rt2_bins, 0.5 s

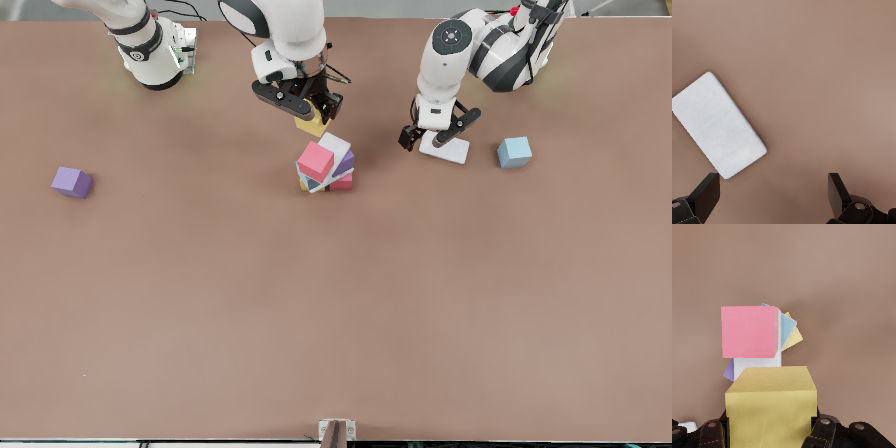R 326 -40 265, -2 4 -100, -48 -88 -2, 55. L 294 223 100, 0 2 -100, 61 -80 -1, 86. Camera 856 27 1053, -33 -2 -94, 0 100 -2

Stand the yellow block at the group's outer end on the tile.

0 125 148 108 128 128 127 214 116 161 101 128 129 189 1
